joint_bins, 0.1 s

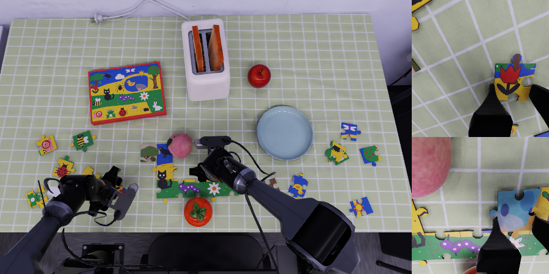R joints 47 113 -71 0 52 48, 244 -33 14, -1 0 -100, 0 -100 0, 47. L joints -4 85 -31 -4 39 114, 196 278 11, 0 0 -100, -90 43 0, 49. Camera 149 -3 848, 25 -1 -97, -2 -100 0

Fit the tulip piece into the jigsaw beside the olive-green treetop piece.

128 128 127 128 129 128 95 128 128 128 128 128 128 111
